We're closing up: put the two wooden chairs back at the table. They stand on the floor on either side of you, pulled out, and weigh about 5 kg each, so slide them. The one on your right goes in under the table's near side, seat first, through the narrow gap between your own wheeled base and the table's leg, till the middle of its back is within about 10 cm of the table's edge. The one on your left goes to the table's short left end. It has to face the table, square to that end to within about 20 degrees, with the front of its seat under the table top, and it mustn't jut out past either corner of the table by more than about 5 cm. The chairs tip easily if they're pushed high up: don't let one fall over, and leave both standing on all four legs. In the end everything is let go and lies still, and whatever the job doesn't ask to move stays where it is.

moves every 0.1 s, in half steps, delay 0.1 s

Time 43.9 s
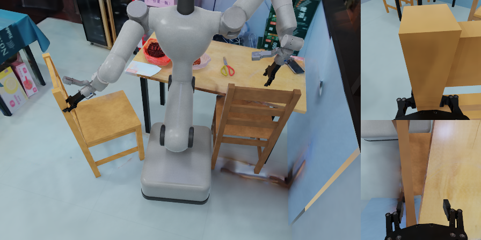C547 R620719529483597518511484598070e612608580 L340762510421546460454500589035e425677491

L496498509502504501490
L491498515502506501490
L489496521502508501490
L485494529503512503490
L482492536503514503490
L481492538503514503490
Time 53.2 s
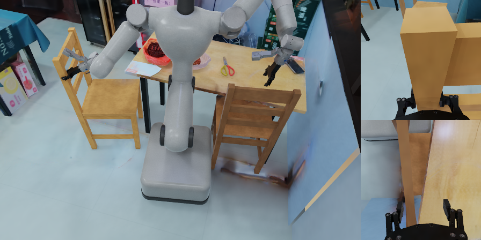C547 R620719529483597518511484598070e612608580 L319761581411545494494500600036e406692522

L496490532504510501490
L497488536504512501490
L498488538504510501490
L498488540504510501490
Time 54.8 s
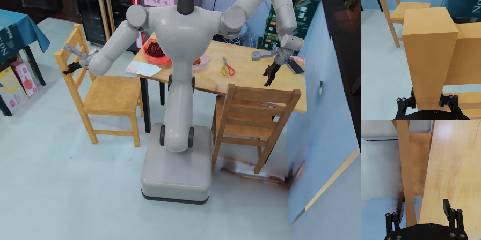C547 R620719529483597518511484598070e612608580 L317761596411546505505500600035e403693529

L501488543505508503490
L501488543505508503490
L501488543504508501490
L499488544502508501490
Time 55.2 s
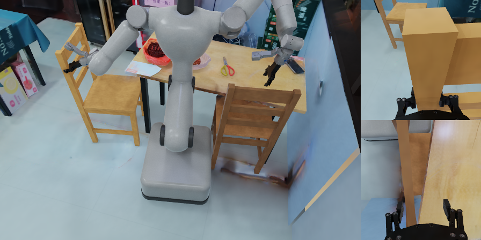C547 R620719529483597518511484598070e612608580 L317761600411546507508500600035e403694531

L499488544504508501490
L501488543504508501490
L501488543504508501490
L501488543505508503490
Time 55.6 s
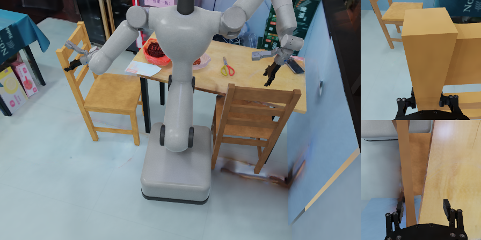C547 R620719529483597518511484598070e612608580 L317761604412546509510500599035e402694533

L501488543505508503490
L501490543504508501490
L503488543504508501490
L503488543504508501490
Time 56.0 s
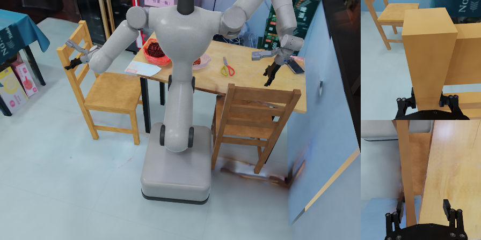C547 R620719529483597518511484598070e612608580 L317761609412546511513500599035e402695536

L503490543504508501490
L503488543504508501490
L503488543504508501490
L503488543504508501490
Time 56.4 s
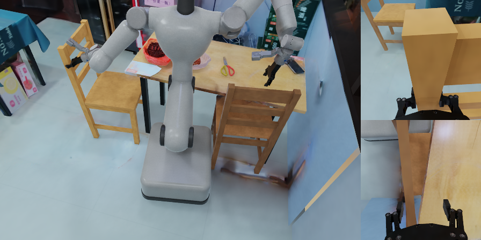C547 R620719529483597518511484598070e612608580 L317761613412546514515500599035e402695538

L503490543504508501490
L503490543505508503490
L505490542504508501490
L505490542504508501490
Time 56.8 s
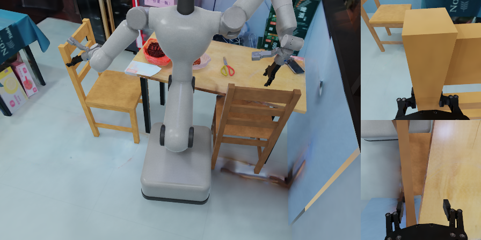C547 R620719529483597518511484598070e612608580 L317761617413546516518500598035e402696541

L505490542504508501490
L507490542504508501490
L507490542504508501490
L507490542504508501490
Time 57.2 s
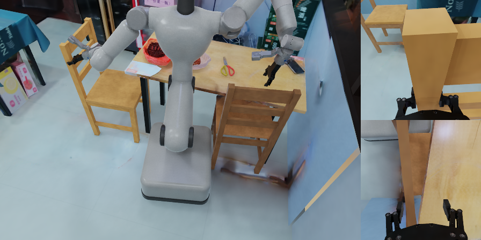C547 R620719529483597518511484598070e612608580 L317761622413546518520500598035e402696544

L507490542504508501490
L507490542504508501490
L507490542504508501490
L507490542504508501490
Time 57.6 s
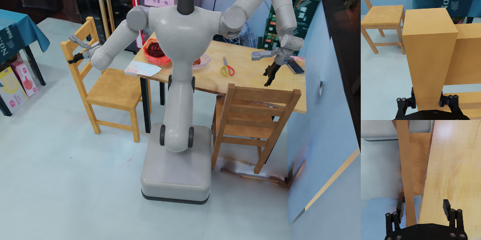C547 R620719529483597518511484598070e612608580 L318761626413546520522500597035e402696546

L507490542504508499490
L507490542504508499490
L509490541504508501490
L509490541504506501490
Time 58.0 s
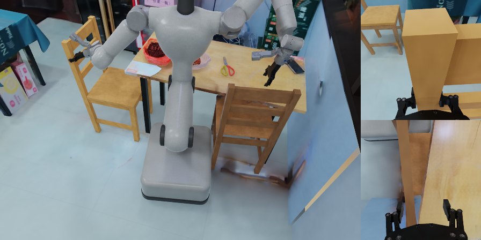C547 R620719529483597518511484598070e612608580 L318761630414546522525500597035e402697549

L509490541504508501490
L509492541504508501490
L508492539504508501490
L510492539504508501490
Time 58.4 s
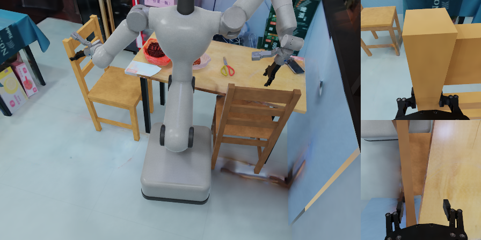C547 R620719529483597518511484598070e612608580 L319761634414546524527500596035e402697552

L511492541504508499490
L511492543504508499490
L511492541504506501490
L513492540504506501490
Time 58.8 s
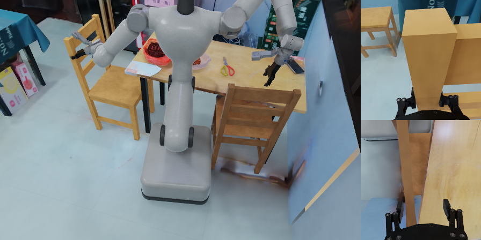C547 R620719529483597518511484598070e612608580 L319761639415546526530500595035e403697554

L513492540504508499490
L512492538504508499490
L512492538504508501490
L513492540504508501490
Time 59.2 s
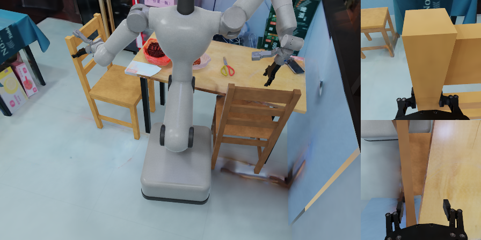C547 R620719529483597518511484598070e612608580 L320761643416546528532500595035e403697557

L513492540504508499490
L513492540504508499490
L513492540504506499490
L515492540504506501490
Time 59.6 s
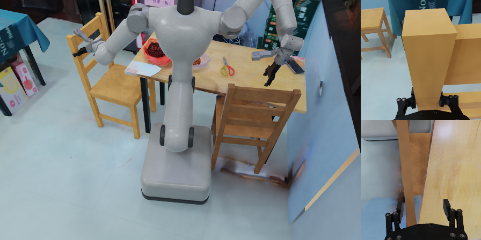C547 R620719529483597518511484598070e612608580 L321761647417546530534500594035e404698560

L515494540504508501490
L515494540504508499490
L515494540504508499490
L516494537504508499490
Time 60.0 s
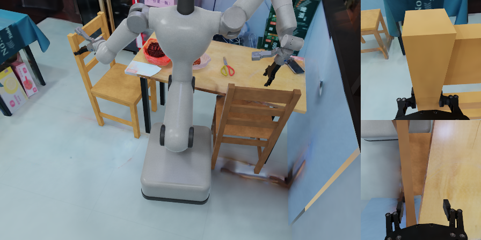C547 R620719529483597518511484598070e612608580 L322761651417546532536500593035e405698563

L514494531504506499490
L511496520504502499490
L509498510502500499490
L507500504502498499490
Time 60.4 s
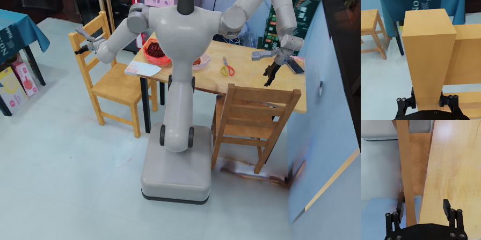C547 R620719529483597518511484598070e612608580 L323761653417546533537500593035e405698565

L506502500502496499490
L506504498500496500490
L504504499
L504504501
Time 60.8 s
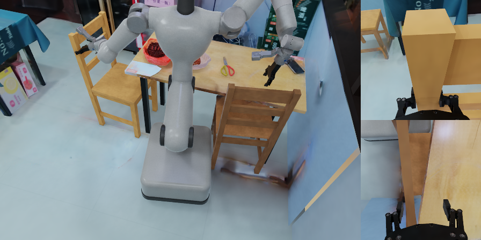C547 R620719529483597518511484598070e612608580 L323761653417545531535500594036e406698565

L504504501
L504504501
L504504501
L504504501
L504504501
L504504501
L504504501
L502504501499500498525
L504504501499500498525
L502504501500500500521
L502502499500500500506
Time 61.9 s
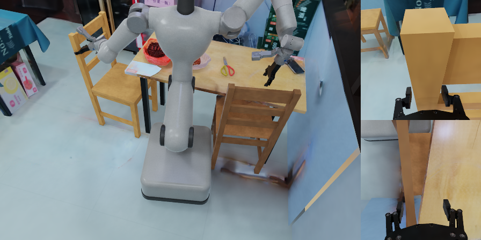C547 R620719529483597518511484598070e612608580 L323761653417546531535500594056e406698565

hold
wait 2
L522498490
L543496482
L541498483
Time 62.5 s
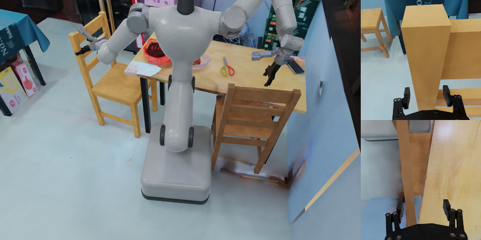C547 R620719529483597518511484598070e612608580 L326760652416546530534500594059e406699563

L549478481
L558454476
L536468488
L510492497
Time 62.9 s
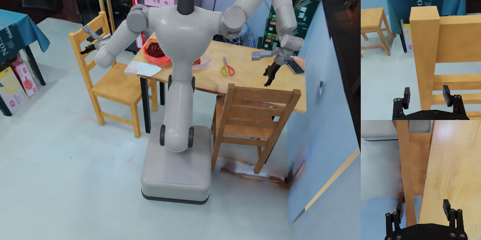C547 R620719529483597518511484598070e612608580 L336755648417546530534500594059e405699554

hold
hold
hold
hold
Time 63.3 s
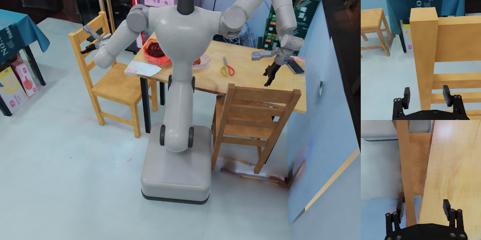C547 R620719529483597518511484598070e612608580 L337755647417546531535500594059e404699553

hold
hold
hold
hold
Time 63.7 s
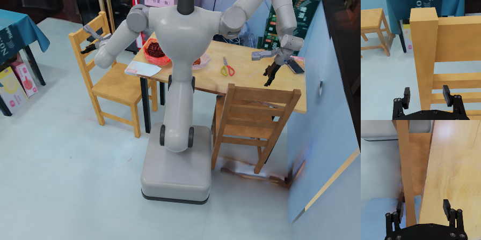C547 R620719529483597518511484598070e612608580 L337755647417546531535500594059e404699553

hold
hold
hold
hold
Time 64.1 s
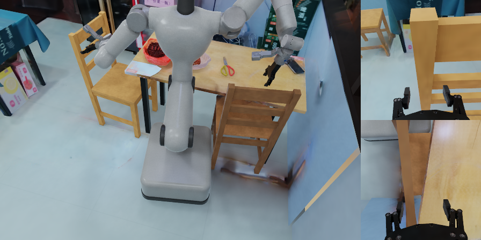C547 R620719529483597518511484598070e612608580 L337755647417546531535500594059e404699553

done
